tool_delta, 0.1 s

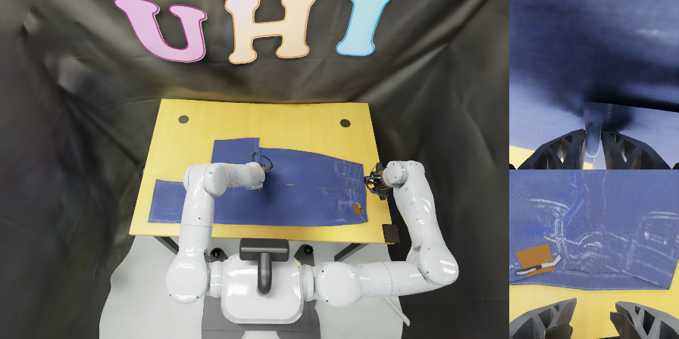R 507 1093 502, -6 97 25, 0 -25 97, 30. L 32 1237 667, 13 79 60, -98 18 -3, 9. Camera 1266, 1 88 47, 100 -1 0

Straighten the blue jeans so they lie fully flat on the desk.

R500500500500500500501 L502500501500501500491
